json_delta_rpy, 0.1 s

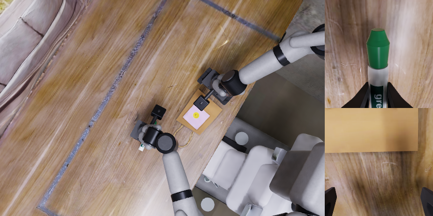R 373 -143 63, 0 0 -100, 97 -23 0, 88. L 503 132 61, -1 0 -100, -100 -4 1, 18. Camera 435 149 1375, 6 -10 -99, -87 -50 0

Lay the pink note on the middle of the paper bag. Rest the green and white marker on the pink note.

{"right": {"position": {"x": -0.3, "y": -5.7, "z": 0.8}, "grip": 0.99}, "left": {"position": {"x": -2.7, "y": -2.5, "z": -0.3}, "grip": 0.15}}
